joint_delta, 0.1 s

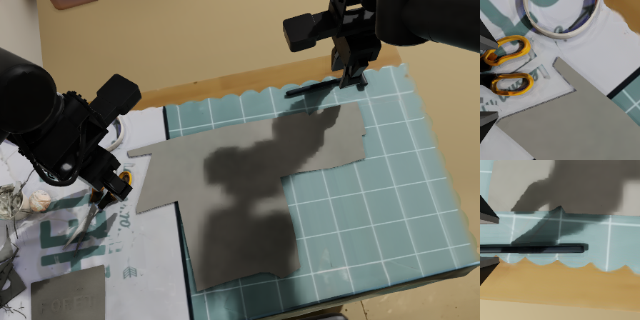R joints -96 -27 125 -63 -34 23 61, 553 -235 47, -7 0 -100, 99 7 -7, 35. L joints -75 42 -78 -87 91 89 13, 420 221 43, -6 -3 -100, -68 -73 6, 65. Camera 160 39 756, 34 -7 -94, -19 -98 0

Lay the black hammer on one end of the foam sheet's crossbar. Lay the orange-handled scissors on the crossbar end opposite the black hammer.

R497495500495502500492501 L469521444498576461554501
